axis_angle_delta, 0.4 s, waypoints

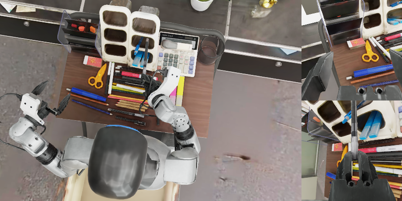R 271 5 156, 70 50 -52, 3 -74 -67, 10. L 174 282 170, 90 -33 -28, -34 -94 3, 84. Camera 46 -43 1014, 17 2 -99, 16 -99 1

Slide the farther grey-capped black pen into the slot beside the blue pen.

right position: 4.9 0.8 -1.0; rotation: -0.16 0.90 -0.40 17.8; gripper: 0.0
left position: 0.0 0.0 0.0
